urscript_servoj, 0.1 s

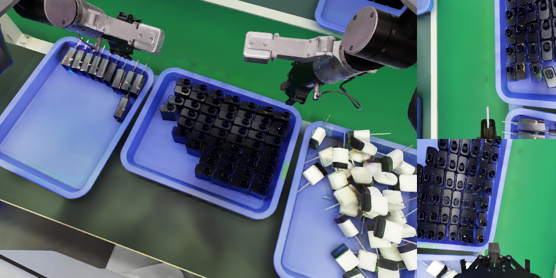R joints 113 42 -121 -83 41 17 57, 513 -162 207, 18 32 -93, 96 15 24, 0. L joints -51 44 44 -97 25 34 -76, 537 191 176, 47 -21 -86, -88 0 -48, 23. Camera 156 -113 763, 33 11 -94, 32 -95 0
servoj([1.9780, 0.7380, -2.1094, -1.4557, 0.7159, 0.2884, 0.9935]) # right
rq_move(255) # right
servoj([-0.8971, 0.7672, 0.7647, -1.7006, 0.4363, 0.5935, -1.3204]) # left
rq_move(173) # left

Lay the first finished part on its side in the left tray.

servoj([-0.9239, 0.8539, 0.7770, -1.6977, 0.2695, 0.7810, -1.3169]) # left
rq_move(255) # left
